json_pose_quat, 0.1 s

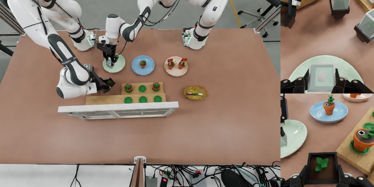R 440 -230 90, -47 55 -70, 76 65 0, 61. L 251 -246 77, 43 -26 -86, -51 -86 0, 49. Camera 823 26 935, -33 -2 -94, 0 100 -2
{"right": {"position": [0.440, -0.230, 0.090], "rotation": [0.354, -0.385, -0.836, -0.164], "gripper": 0.061}, "left": {"position": [0.251, -0.246, 0.077], "rotation": [0.070, 0.931, -0.256, 0.251], "gripper": 0.049}}

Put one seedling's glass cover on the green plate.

{"right": {"rotation": [0.354, -0.386, -0.836, -0.164], "gripper": 0.046}, "left": {"position": [0.252, -0.245, 0.062], "rotation": [0.063, 0.935, -0.244, 0.250], "gripper": 0.034}}
